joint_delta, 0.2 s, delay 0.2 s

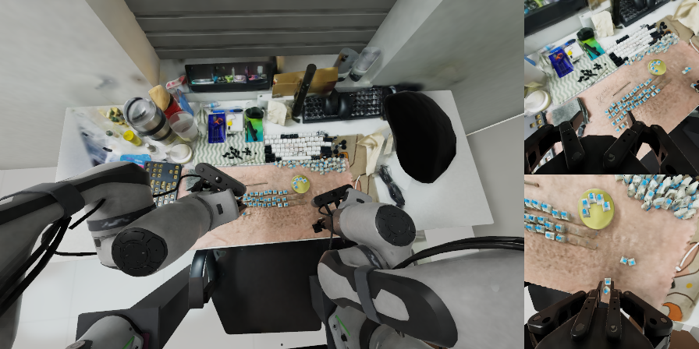R joints 11 14 1 -171 7 185 -12, 286 -309 33, 0 0 -100, 28 -96 0, 19. L joints 122 -18 -155 -145 48 189 -52, 398 9 121, 33 -24 -91, -58 -82 1, 88. Camera 320 -65 714, 21 -5 -98, -7 -100 4

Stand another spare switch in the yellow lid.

R494517504504498513499501 L500500500500500500500501
